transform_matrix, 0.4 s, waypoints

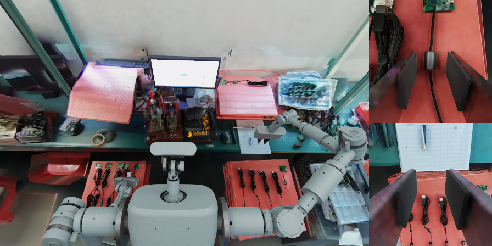R 534 -534 177, 13 0 -99, -4 -100 0, 33. L 408 355 -174, 49 -4 -87, -8 -100 0, 35. Camera -121 -42 1389, 55 0 -84, 0 -100 0
right matrix: 0.991 -0.043 0.130 0.534 -0.043 -0.999 -0.004 -0.534 0.130 -0.001 -0.992 0.177; gripper: 0.033
left matrix: 0.865 -0.085 0.495 0.408 -0.073 -0.996 -0.043 0.355 0.496 0.001 -0.868 -0.174; gripper: 0.035

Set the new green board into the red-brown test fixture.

right matrix: 0.990 -0.044 0.134 0.534 -0.044 -0.999 -0.006 -0.536 0.134 0.000 -0.991 0.177
left matrix: 0.861 -0.092 0.500 0.410 -0.078 -0.996 -0.050 0.355 0.502 0.004 -0.865 -0.180; gripper: 0.036
